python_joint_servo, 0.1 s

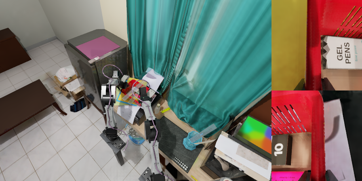R joints 52 144 130 -35 22 44, 441 241 257, 66 24 -71, 10 -97 -23, 11. L joints 43 115 82 -26 33 22, 413 482 253, 68 -10 -72, 11 -97 23, 10. Camera -160 -187 1264, 45 44 -78, 69 -72 0
right.servo_j([0.904, 2.518, 2.264, -0.619, 0.380, 0.762])
right.gripper.move(0.011)
left.servo_j([0.749, 2.011, 1.425, -0.447, 0.572, 0.390])
left.gripper.move(0.010)

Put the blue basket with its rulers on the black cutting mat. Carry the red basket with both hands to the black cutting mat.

right.servo_j([0.903, 2.486, 2.299, -0.671, 0.388, 0.757])
right.gripper.move(0.000)
left.servo_j([0.742, 1.960, 1.453, -0.499, 0.578, 0.383])
left.gripper.move(0.000)
